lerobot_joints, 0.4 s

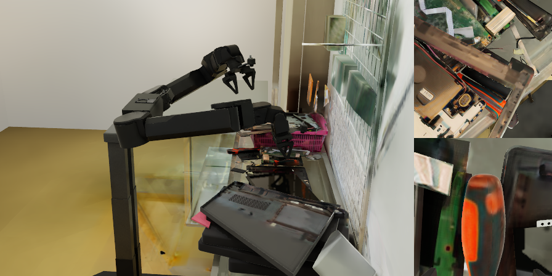R joints -103 12 105 -71 -113 -46 65, 696 -43 63, 24 4 -97, 17 -99 0, 53. L joints 114 -40 -72 109 103 34 -89, 519 115 289, 38 -32 -87, -64 -77 0, 99. Torso joints 40. Base. Camera 545 -1786 759, -9 94 -34, 100 10 0
{"right_j1.pos": -102.5, "right_j2.pos": 11.9, "right_j3.pos": 104.7, "right_j4.pos": -71.0, "right_j5.pos": -113.5, "right_j6.pos": -46.4, "right_j7.pos": 65.3, "right_grip.pos": 53, "left_j1.pos": 113.6, "left_j2.pos": -40.2, "left_j3.pos": -72.2, "left_j4.pos": 108.7, "left_j5.pos": 102.8, "left_j6.pos": 34.5, "left_j7.pos": -89.1, "left_grip.pos": 99, "t1.pos": 40.0, "forward.pos": 0.0, "left.pos": 0.0, "turn_left.pos": 0.0}

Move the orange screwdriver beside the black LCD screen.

{"right_j1.pos": -99.3, "right_j2.pos": 11.7, "right_j3.pos": 104.2, "right_j4.pos": -69.8, "right_j5.pos": -110.4, "right_j6.pos": -46.2, "right_j7.pos": 65.1, "right_grip.pos": 53, "left_j1.pos": 113.6, "left_j2.pos": -40.2, "left_j3.pos": -72.2, "left_j4.pos": 108.7, "left_j5.pos": 102.8, "left_j6.pos": 34.5, "left_j7.pos": -89.1, "left_grip.pos": 99, "t1.pos": 40.0, "forward.pos": 0.0, "left.pos": 0.0, "turn_left.pos": 0.0}
